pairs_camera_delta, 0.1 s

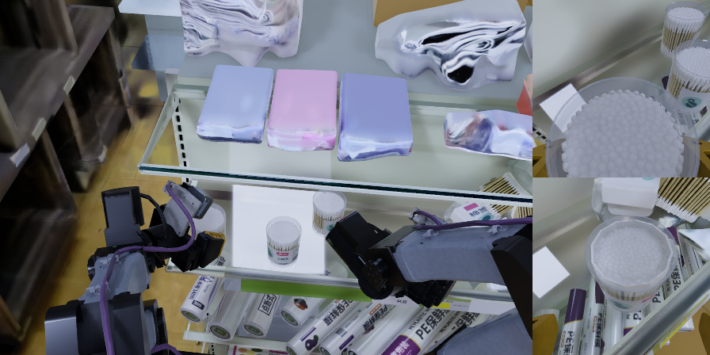R 268 146 935, 58 -2 81, 71 51 -49, 83. L -107 89 957, 62 -16 77, 71 52 -47, 61. Camera 846, 0 -70 -71

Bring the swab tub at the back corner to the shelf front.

R: position x=-22 y=+4 z=-1 rotation rx=-3.7 ry=-11.4 rz=-9.8 grip=+1 | L: position x=-6 y=-11 z=+6 rotation rx=-3.0 ry=-11.4 rz=-12.3 grip=-12
